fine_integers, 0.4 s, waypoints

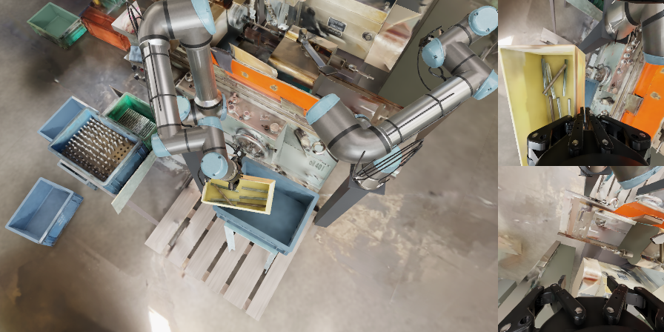R 368 -500 728, 47 -2 -88, 2 100 -1, 88. L -210 108 505, 30 -16 -94, 95 7 30, 6. Camera -614 -31 1658, 36 9 -93, 24 -97 0
36813,-49955,72847,225,26509,-178,8758,-20975,10787,50535,19341,20250,1345,618

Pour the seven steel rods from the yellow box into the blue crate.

36813,-49955,72849,224,26509,-178,8760,-8718,-426,49860,19210,15841,4112,3
